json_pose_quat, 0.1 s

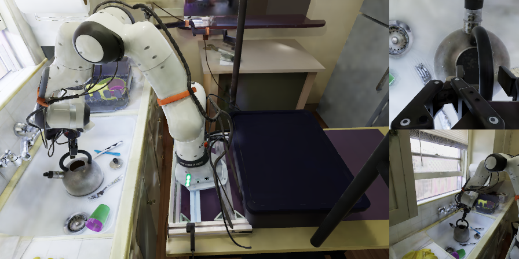R 553 -122 51, 30 14 -94, 45 -89 1, 46. Camera -13 617 852, -1 -75 -67, -100 1 0
{"arm": {"position": [0.553, -0.122, 0.051], "rotation": [0.036, -0.958, -0.231, -0.164], "gripper": 0.046}}

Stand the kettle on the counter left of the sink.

{"arm": {"position": [0.559, -0.125, 0.048], "rotation": [0.034, -0.956, -0.239, -0.166], "gripper": 0.005}}
